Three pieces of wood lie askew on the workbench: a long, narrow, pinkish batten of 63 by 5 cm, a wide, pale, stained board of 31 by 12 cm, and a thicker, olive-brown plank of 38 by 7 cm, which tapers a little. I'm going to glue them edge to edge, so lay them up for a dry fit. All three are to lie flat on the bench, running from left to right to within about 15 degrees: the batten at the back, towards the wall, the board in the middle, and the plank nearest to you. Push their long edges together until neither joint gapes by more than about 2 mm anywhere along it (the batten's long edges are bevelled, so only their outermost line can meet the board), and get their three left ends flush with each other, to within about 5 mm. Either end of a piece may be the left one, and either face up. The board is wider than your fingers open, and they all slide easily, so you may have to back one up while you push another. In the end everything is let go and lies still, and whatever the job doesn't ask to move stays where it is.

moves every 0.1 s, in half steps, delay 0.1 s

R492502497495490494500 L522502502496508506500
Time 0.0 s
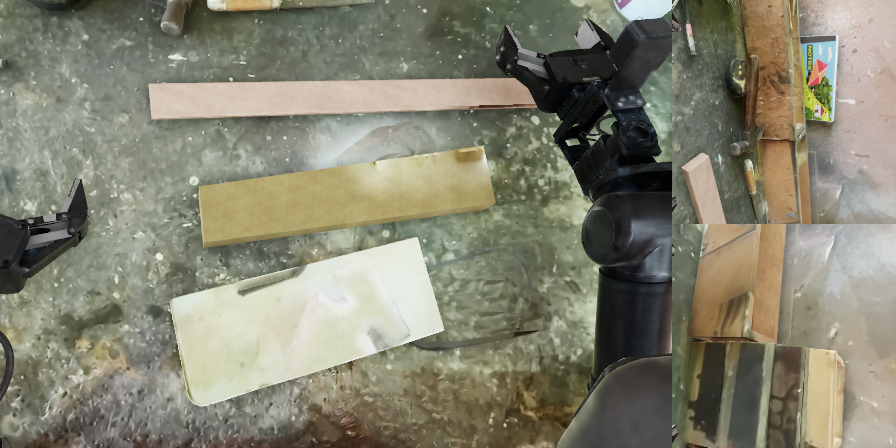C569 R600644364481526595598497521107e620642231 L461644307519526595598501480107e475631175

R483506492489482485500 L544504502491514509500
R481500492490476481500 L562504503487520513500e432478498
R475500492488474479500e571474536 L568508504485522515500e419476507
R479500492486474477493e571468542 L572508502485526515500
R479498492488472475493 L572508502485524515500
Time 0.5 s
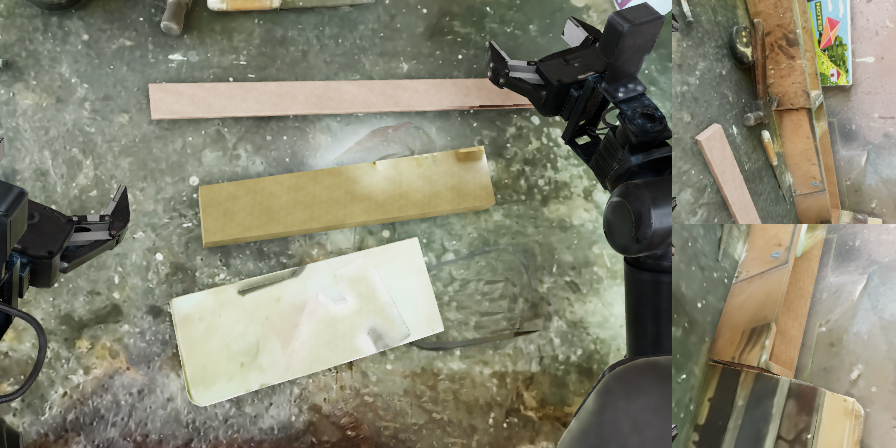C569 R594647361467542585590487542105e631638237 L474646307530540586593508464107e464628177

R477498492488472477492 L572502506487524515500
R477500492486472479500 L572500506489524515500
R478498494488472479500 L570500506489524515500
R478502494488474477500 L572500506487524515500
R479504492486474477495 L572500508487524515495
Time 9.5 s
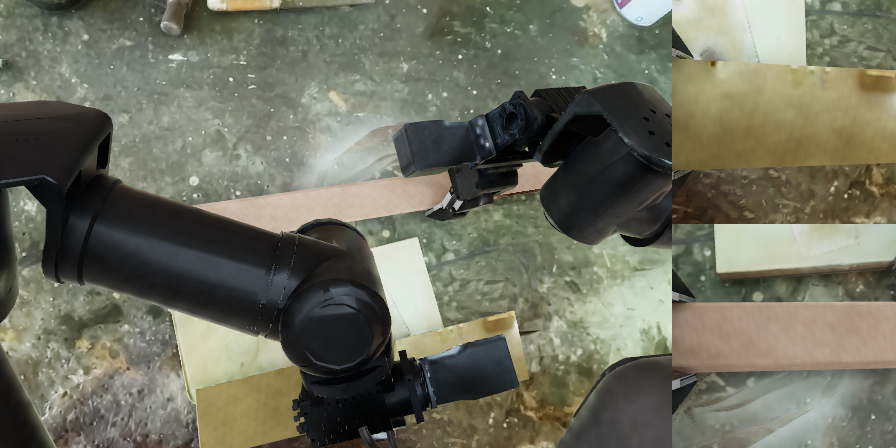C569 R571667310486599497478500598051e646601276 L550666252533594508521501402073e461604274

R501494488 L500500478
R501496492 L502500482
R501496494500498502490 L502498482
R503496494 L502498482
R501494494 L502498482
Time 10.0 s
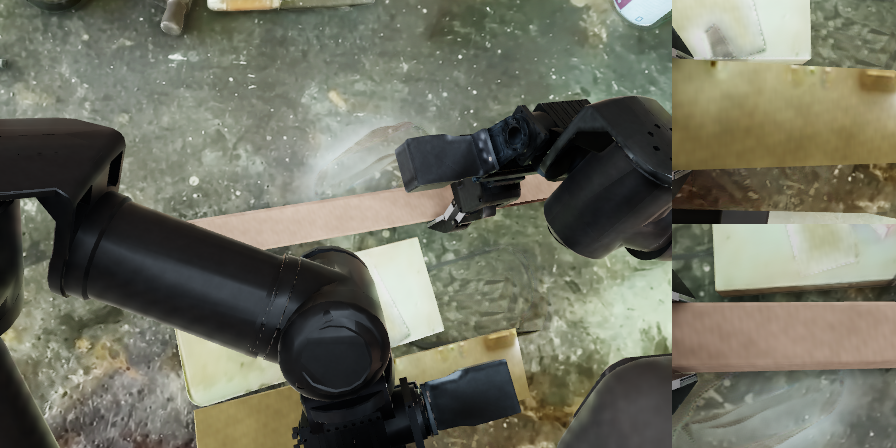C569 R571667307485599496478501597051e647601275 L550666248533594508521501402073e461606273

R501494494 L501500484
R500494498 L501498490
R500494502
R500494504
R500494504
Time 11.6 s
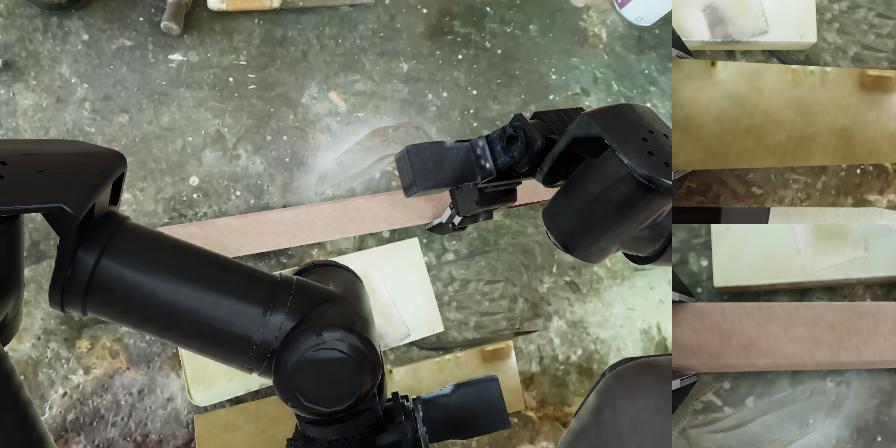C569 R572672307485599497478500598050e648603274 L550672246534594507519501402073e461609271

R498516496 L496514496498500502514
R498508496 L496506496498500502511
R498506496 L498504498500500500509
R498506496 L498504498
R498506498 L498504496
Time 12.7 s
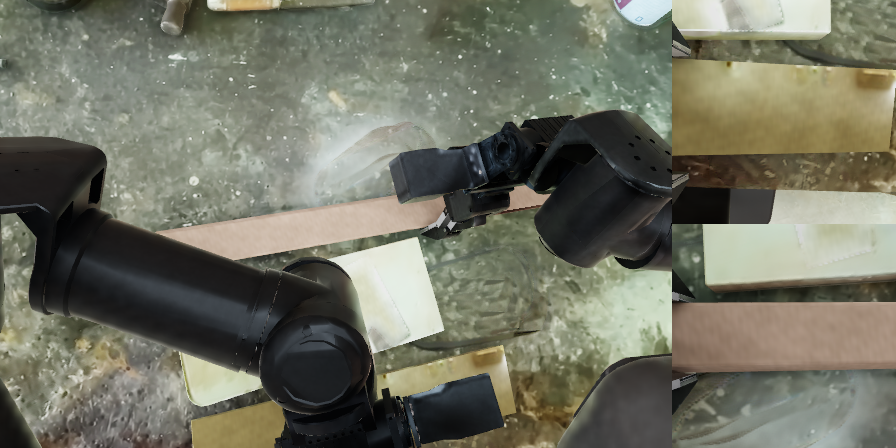C569 R572673307485599497478499598050e648605273 L547666244534594502519495402083e456606270

R506502482 L453462514
R506502482 L452462520
R505502484 L450468518
R504502482 L442468519
R504502482 L442470521e438470455
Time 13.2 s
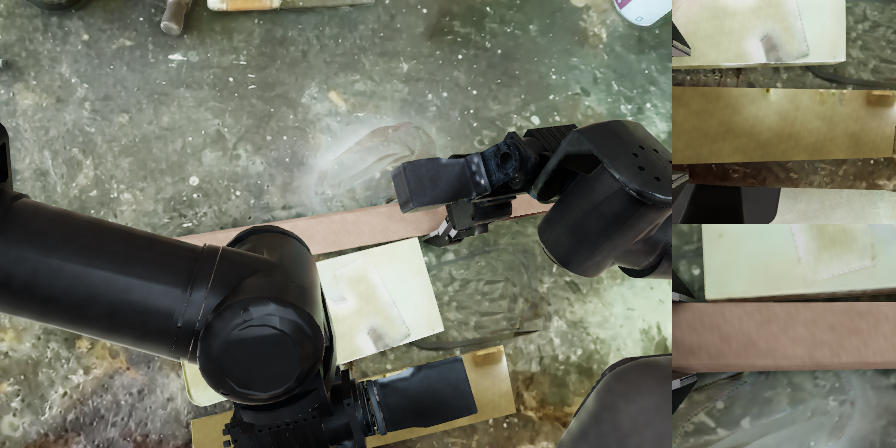C569 R572673304485599498478499598050e649605272 L534658247534594500519493402083e444597265

R504502482 L440476523e436472446
R506502482 L436480519
R506502482 L434482518
R506502482 L434484520504498500500
R504502482 L432484520506500501500
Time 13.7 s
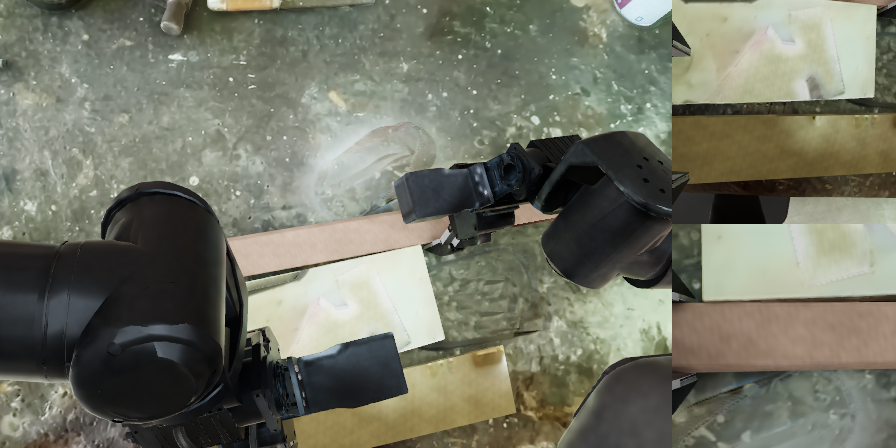C569 R573673302485599498478499598050e649605271 L518653251535594501519494402083e428587249

R503502484 L432484518
R504502482 L430484516
R504502482 L430484516504498502500
R504502482 L433484512
R504502482 L433486510
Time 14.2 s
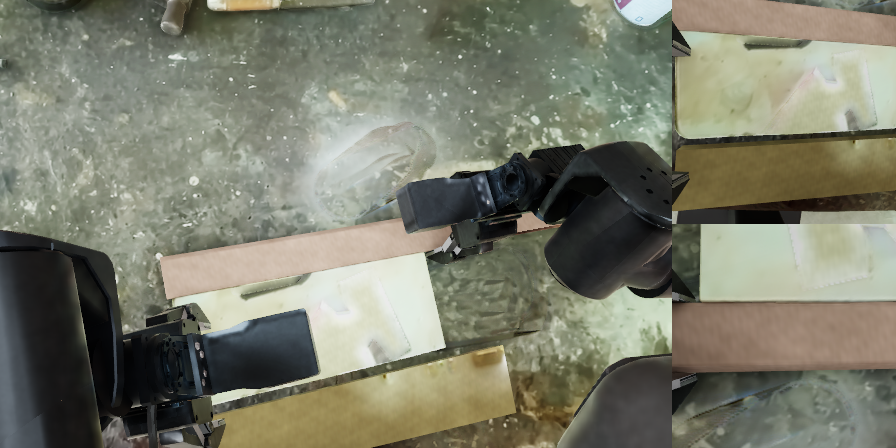C569 R573673299485599498478499598050e650605270 L501649256534594504518498402083e418573223

R504502482 L429488510502498500500
R504502482 L431488508
R504502482 L435492505
R504502482 L443492509502496502500
R503504484 L453494506
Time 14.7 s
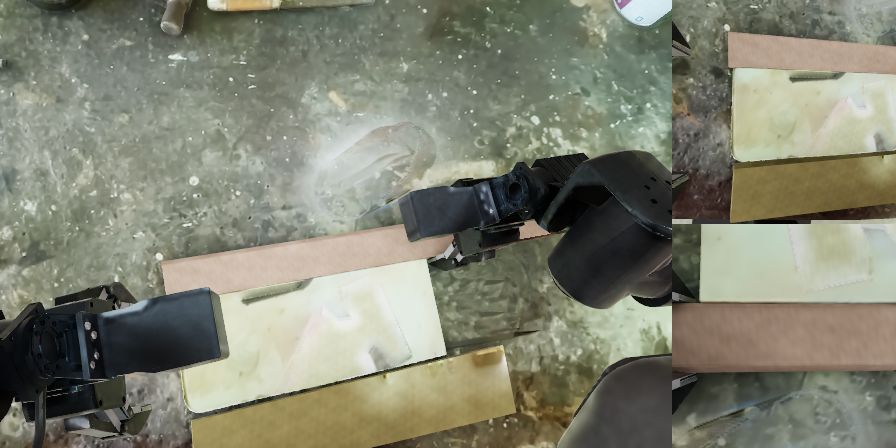C569 R574673298485599498478498598050e651605269 L485646259534594506518500402083e418560201

R503504484 L463496505e512464477
R503504484 L469496505e509468487
R503504484 L478498502
R503506484 L484498503
R503506484 L486498505
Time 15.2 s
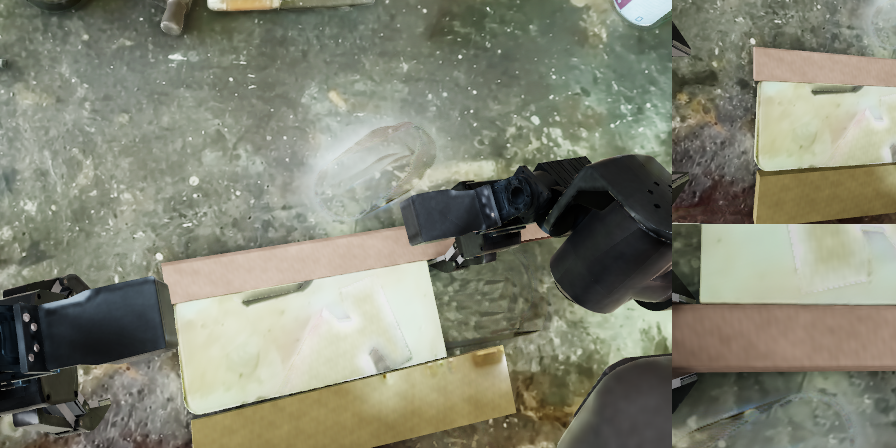C569 R574673297484599499478498598049e651605269 L479645260534594506519499402083e421553195

R503506484 L484498505
R504506482 L484496505
R503506484 L484498503
R503506484 L486498503
R503506484 L492500501
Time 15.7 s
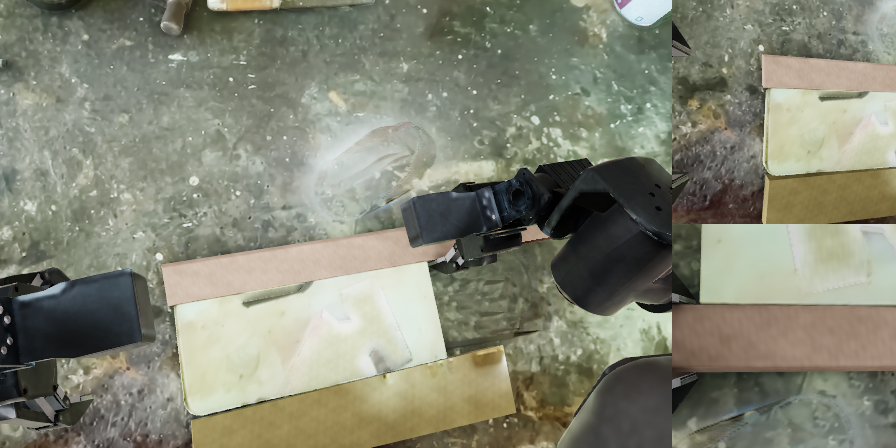C569 R574673297484599499478498598049e651605269 L475644261534594506519500402083e422551193

R503506486 L496500502e502488500
R503506486 Le502490502
R503506488
R503506488
R503506488e499510492
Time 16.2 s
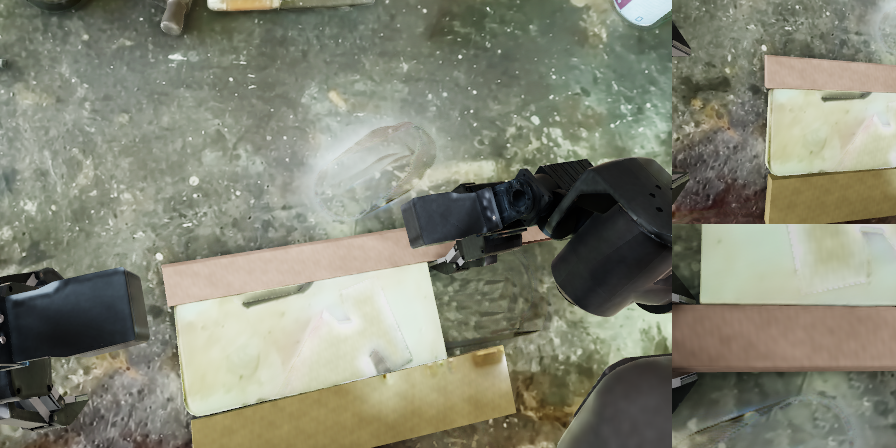C569 R574673296484599499478498598049e652606269 L475644261534594506519499402083e422550193

R503506488e499510492
R503506488
R503506488
R503506488
R503506488
R503506488
R503506488
R500502496
R500500502
R504500504
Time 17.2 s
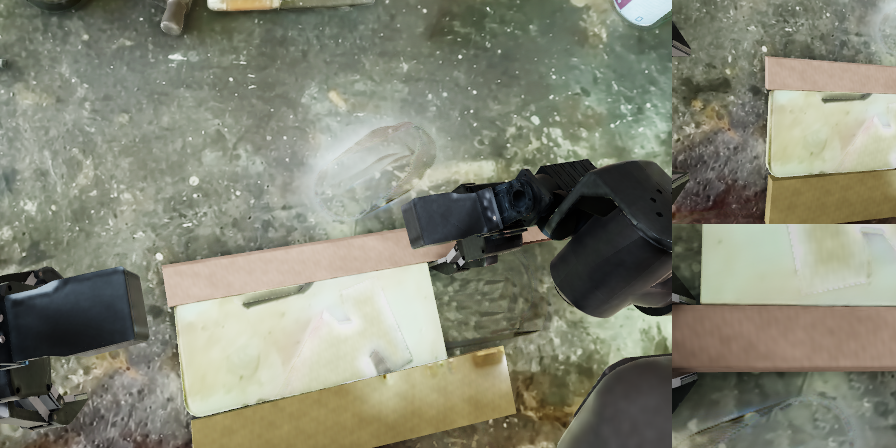C569 R574673296485599498478499598048e652606268 L475644261534594506519500402083e422550193

R506502504
R506502504500500498518
R506502504500500498518
R506500504500500498515
R501494512504500500505
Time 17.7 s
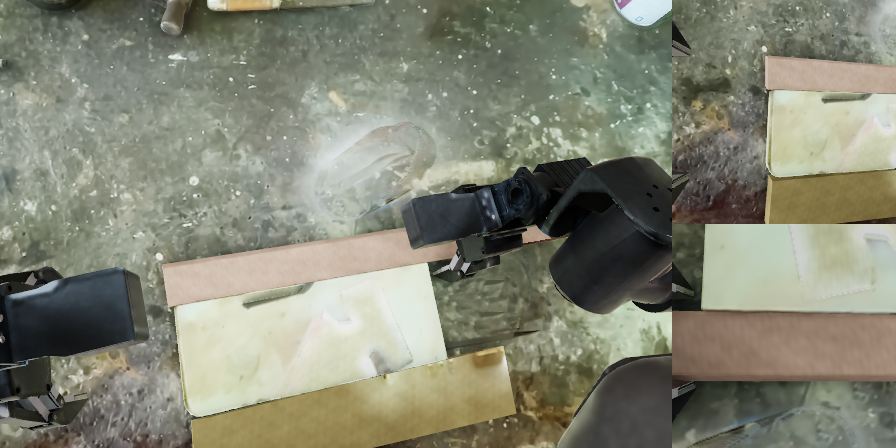C569 R575674295486599495477502597064e652606268 L475644261534594506519500402083e422550193

R501494514
R501494516
R499494512
R499496506
R498462504
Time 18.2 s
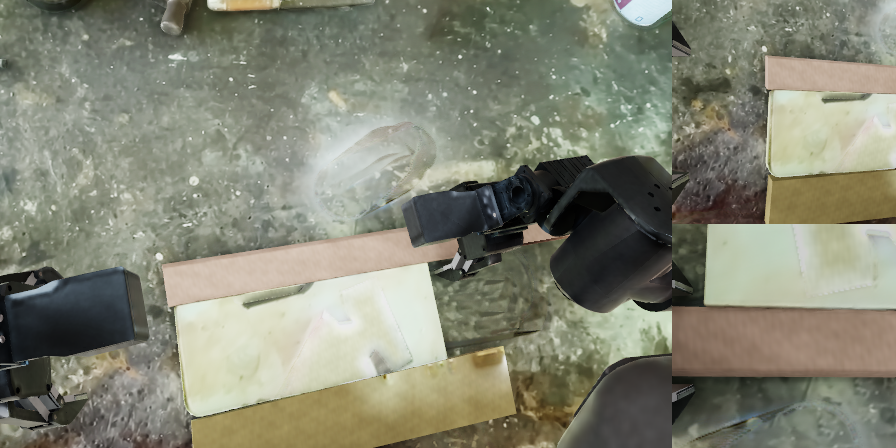C569 R575673296485599496477500597066e651605270 L475644261534594506519500402083e422550193

R496428504
R467432511502500500485
R444454517502500500485
R453476510502498502490
R451490510502500502477
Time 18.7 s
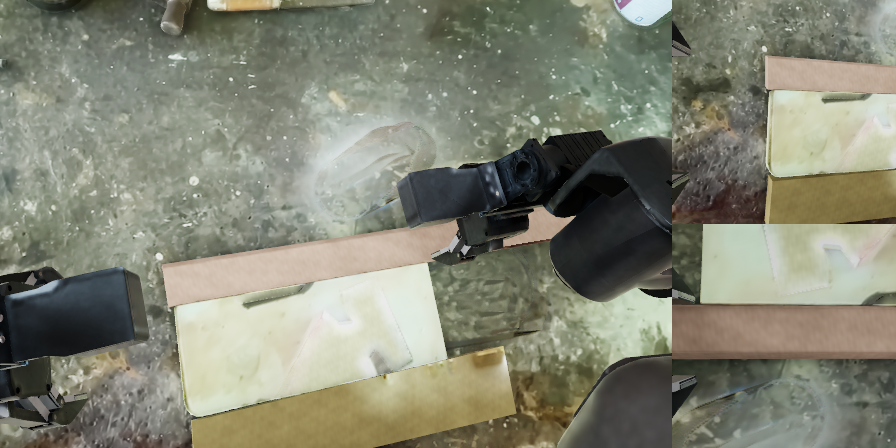C569 R568661298485599496478500597052e644603277 L475644261534594506519500402083e422550193

R437496511500502500479
R433496508500500500486
R439496509502498500476
R445498509502500500479
R451498508500500500487
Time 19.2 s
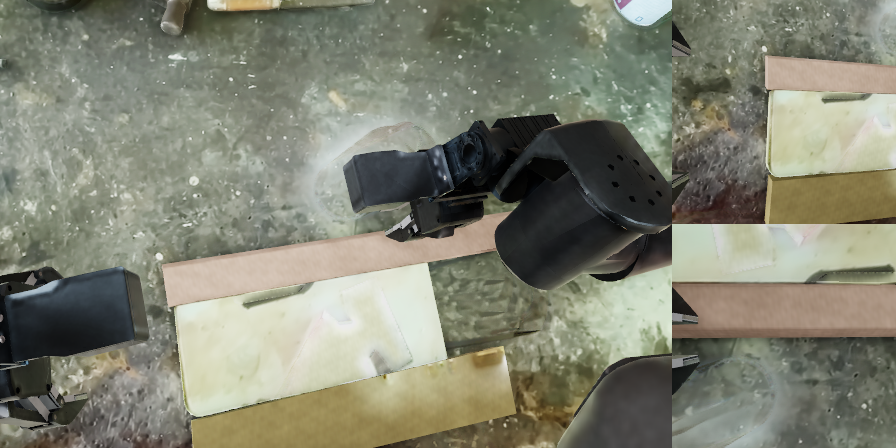C569 R554660300485599497479500598014e632604283 L475644261534594506519500402083e422550193

R461498507
R472498504
R476498502500500500489
R480500502500500500489
R482500500
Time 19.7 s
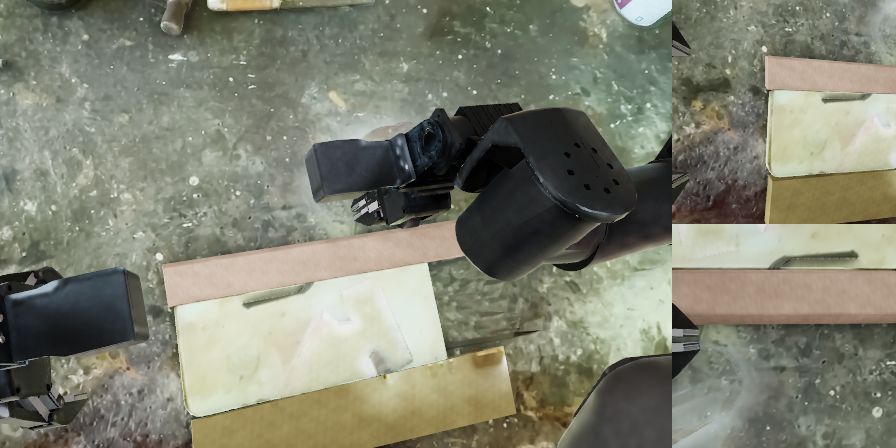C569 R546660302485599497479500598000e624604286 L475644261534594506519500402083e422550193

R484500501
R484498503e482510498
R484500503e482512498
R488506495
R494502496
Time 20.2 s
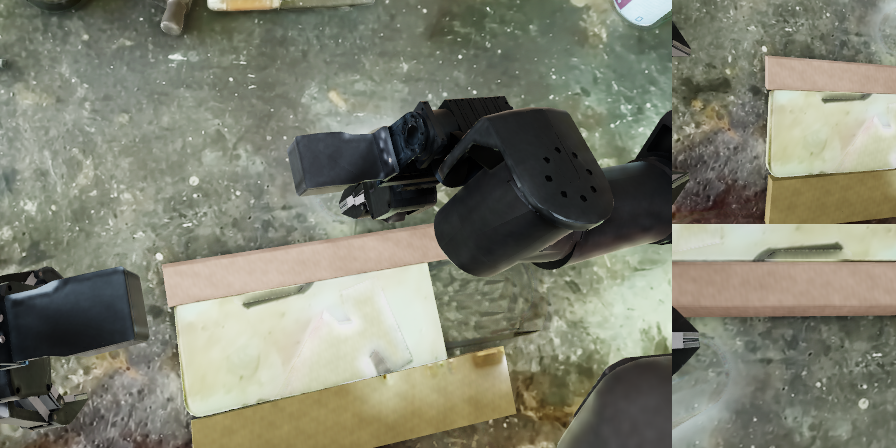C569 R543660302485599497479500598000e620606286 L475644261534594506519500402083e422550193

hold
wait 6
R498526496
R497546492
R499542488
R499534488
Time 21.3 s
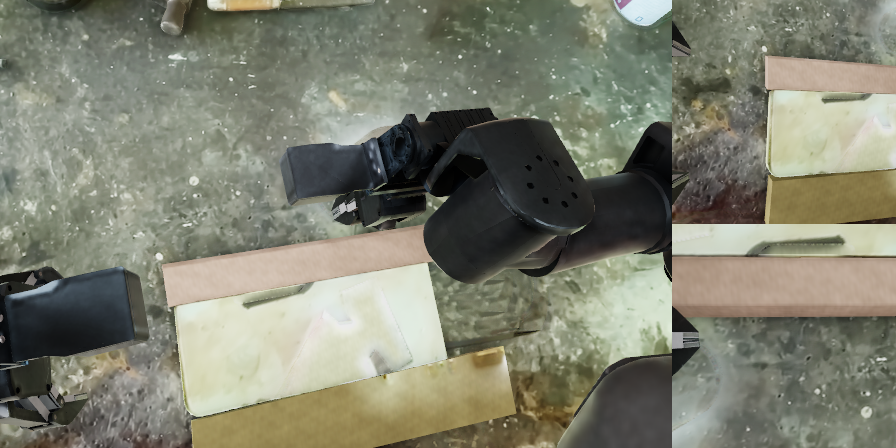C569 R542666301486599497479500598000e619609284 L475644261534594506519500402083e422550193

R501530492
R501528490
R501516494
R503508490
R503504488
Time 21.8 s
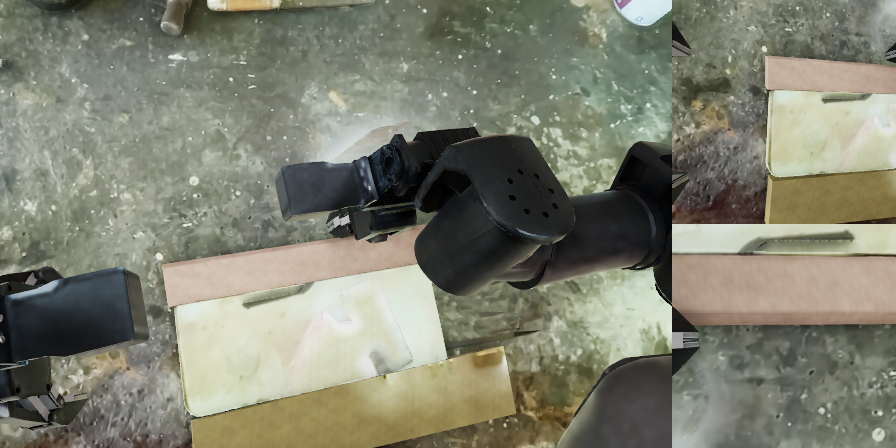C569 R542671299485599497479500598000e620613281 L475644261534594506519500402083e422550193

R503502484
R505502490
R503500490e503514488
R505502484e503516488
R504506482
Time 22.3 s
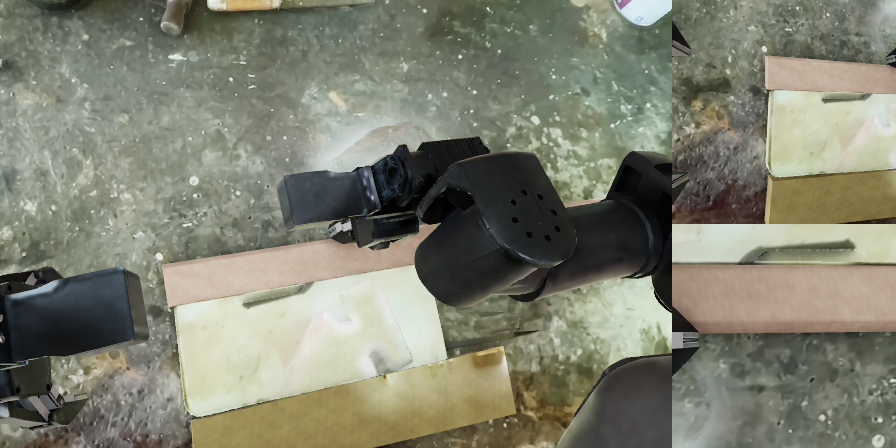C569 R543671298485599498480498598000e620614280 L475644261534594506519500402083e422550193

R503504486
R503504488
R503504488
R503504488
R503506490
R501504492
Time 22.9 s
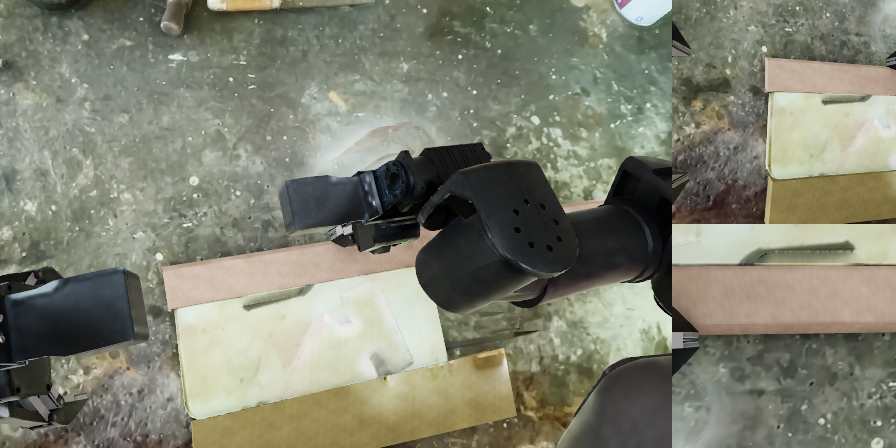C569 R543670297485599498479498598000e621614280 L475644261534594506519500402083e422550193

R501504492
R503504492
R503504492
R501504492
R501504492
R503504492
R503504492
R501504492
R502492502
R503478514
R524450524500500500514
R543426532504500500507
R558436531506502501520
R564456524506502503515
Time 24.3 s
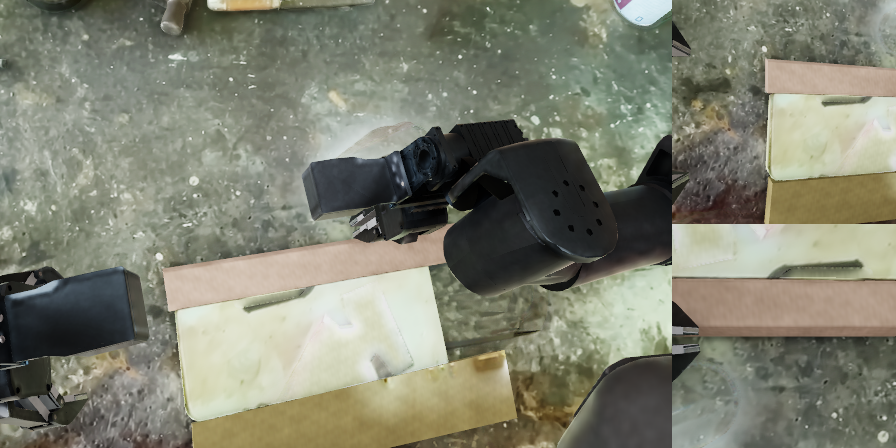C569 R551660299486599495479502598011e628608282 L475644261534594506519500402083e422550193

R565468516504502502511
R567470516504502500524
R567472512502500500522
R569472514504500500514
R567474514504502500524
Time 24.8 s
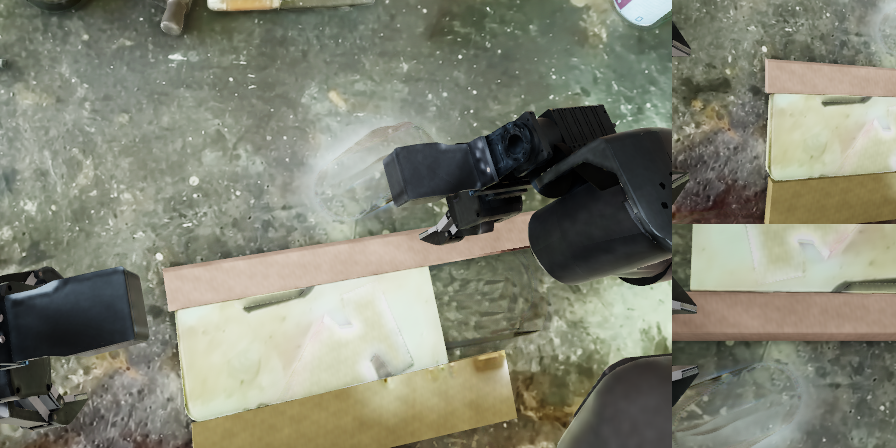C569 R568654300486599496478501598042e643602277 L475644261534594506519500402083e422550193

R559478511502502500522
R549480510504502502514
R539484509
R529488509
R523488510502502500512
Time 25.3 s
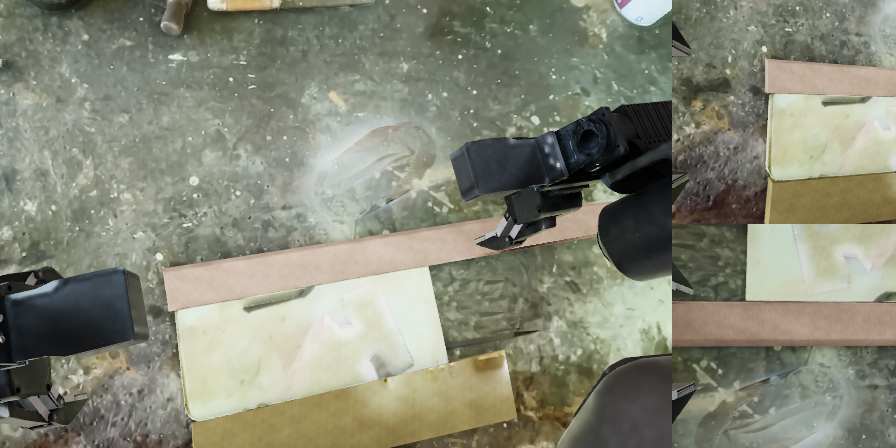C569 R579651301485599496479501598063e655599270 L475644261534594506519500402083e422550193

R521488510502500500512e519480492
R517490510504500500507
R517488513506502501500
R513488509
R515490509
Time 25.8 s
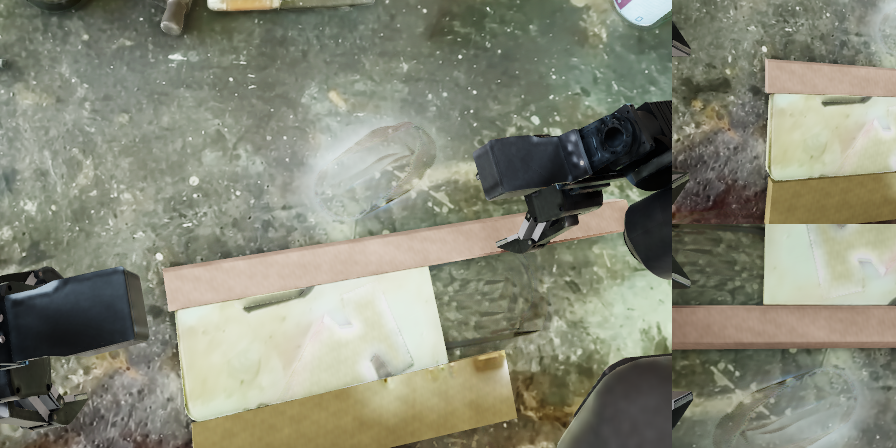C569 R584649301485599495479501598074e659596268 L475644261534594506519500402083e422550193

R513490509
R509492509
R503494508
R499496508
R499494508
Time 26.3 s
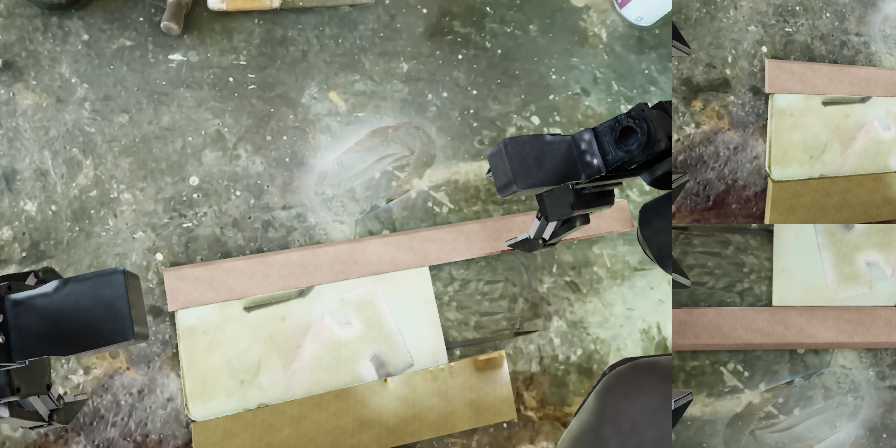C569 R585649301485599496479501598074e660595266 L475644261534594506519500402083e422550193

R499494508
R499494508
R499496506
R500498504
hold
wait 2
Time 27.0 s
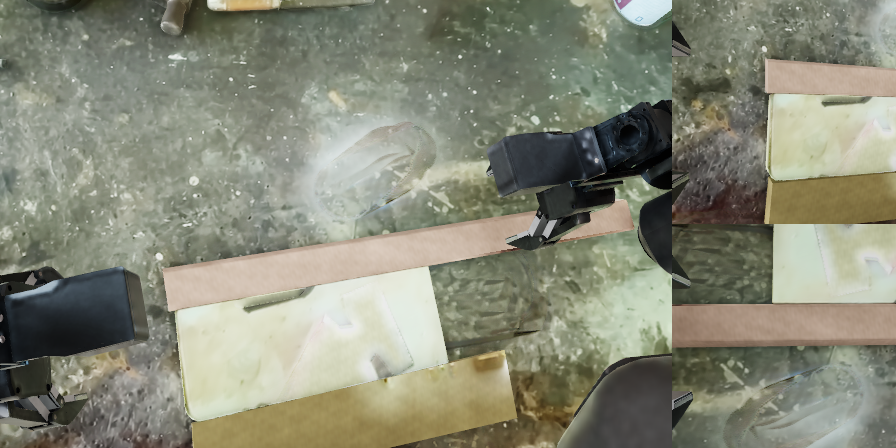C569 R585648302485599496479500598074e660595266 L475644261534594506519500402083e422550193

hold
hold
hold
hold
hold
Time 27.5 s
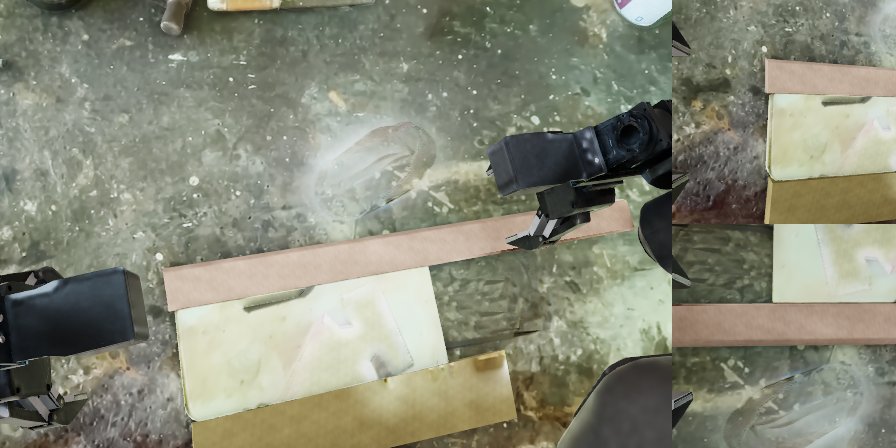C569 R585648302485599497479500598074e660595266 L475644261534594506519500402083e422550193

hold
hold
hold
hold
hold
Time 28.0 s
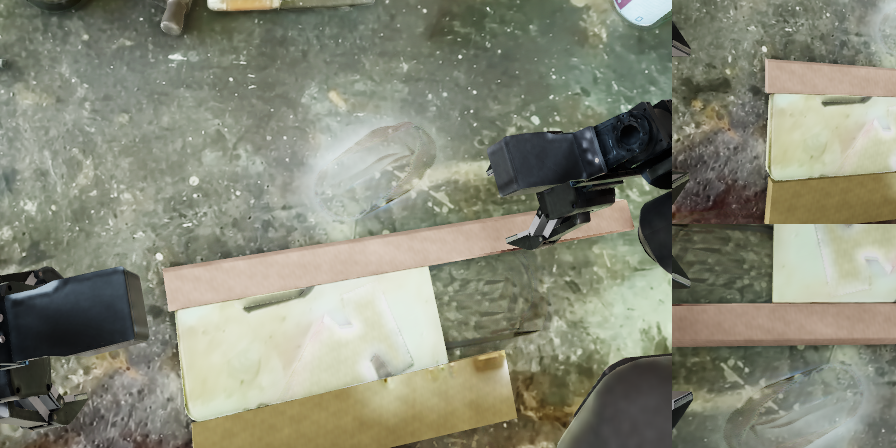C569 R585648302485599497479500598074e660595266 L475644261534594506519500402083e422550193

done
